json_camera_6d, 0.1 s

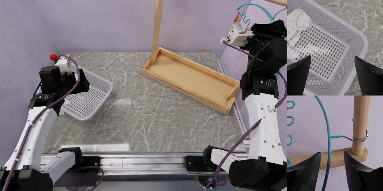R 440 -232 560, 31 -89 34, 0 -36 -93, 44. L -304 -56 763, 4 -45 89, 99 -9 -9, 84. Camera 850, 2 -52 -86
{"right": {"position": [0.440, -0.232, 0.560], "rotation": [-0.949, -0.295, 0.109, 0.004, -0.356, -0.934], "gripper": 0.044}, "left": {"position": [-0.304, -0.056, 0.763], "rotation": [-0.117, -0.890, -0.441, 0.992, -0.086, -0.089], "gripper": 0.084}}

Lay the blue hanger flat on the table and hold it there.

{"right": {"position": [0.446, -0.236, 0.563], "rotation": [-0.957, -0.275, 0.097, 0.002, -0.339, -0.941], "gripper": 0.043}, "left": {"position": [-0.304, -0.056, 0.763], "rotation": [-0.117, -0.890, -0.442, 0.992, -0.086, -0.089], "gripper": 0.084}}
